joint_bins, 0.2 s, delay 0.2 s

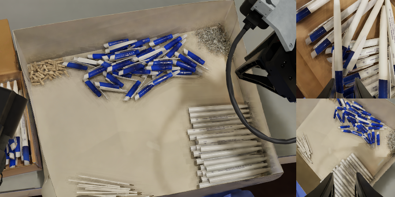R joints 5 87 81 -62 -32 -27, 327 -211 224, 27 56 -79, 66 -70 -27, 25. L joints -30 107 67 -49 -30 -86, 325 241 47, 27 42 -87, 83 -56 -1, 23. Camera 122 -28 856, 29 -6 -96, -20 -98 0

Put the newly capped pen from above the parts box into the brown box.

128 128 128 128 128 128 66 129 120 158 91 128 129 61
